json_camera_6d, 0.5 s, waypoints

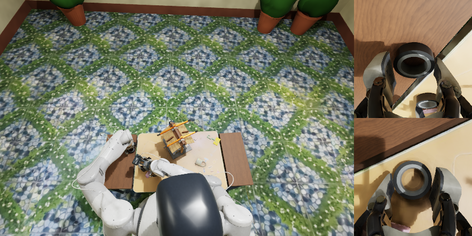R -256 327 1295, -67 7 74, 40 -81 44, 53. L -344 236 1347, -2 46 89, 88 -41 23, 56. Camera 1324, 2 -46 -89
{"right": {"position": [-0.256, 0.327, 1.295], "rotation": [-0.628, -0.589, -0.508, 0.401, -0.805, 0.437], "gripper": 0.053}, "left": {"position": [-0.344, 0.236, 1.347], "rotation": [-0.468, -0.788, 0.401, 0.884, -0.407, 0.230], "gripper": 0.056}}

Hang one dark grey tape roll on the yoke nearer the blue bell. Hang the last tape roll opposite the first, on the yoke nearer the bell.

{"right": {"position": [-0.252, 0.318, 1.275], "rotation": [-0.630, -0.587, -0.509, 0.402, -0.807, 0.433], "gripper": 0.037}, "left": {"position": [-0.341, 0.227, 1.325], "rotation": [-0.462, -0.792, 0.398, 0.887, -0.405, 0.222], "gripper": 0.037}}
